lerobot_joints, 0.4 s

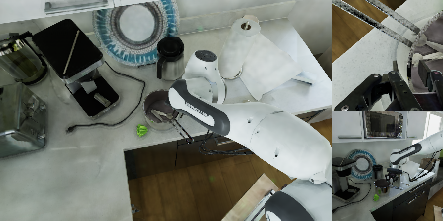R joints -7 10 -7 -113 17 123 43, 590 -99 93, 7 22 -97, 91 38 16, 35. Camera 305 210 930, 35 -29 -89, -65 -76 -1
{"j1.pos": -7.4, "j2.pos": 10.3, "j3.pos": -7.2, "j4.pos": -112.5, "j5.pos": 16.7, "j6.pos": 122.6, "j7.pos": 42.7, "grip.pos": 39}

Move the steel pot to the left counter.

{"j1.pos": -7.3, "j2.pos": 9.8, "j3.pos": -7.1, "j4.pos": -113.9, "j5.pos": 17.0, "j6.pos": 124.0, "j7.pos": 42.4, "grip.pos": 0}
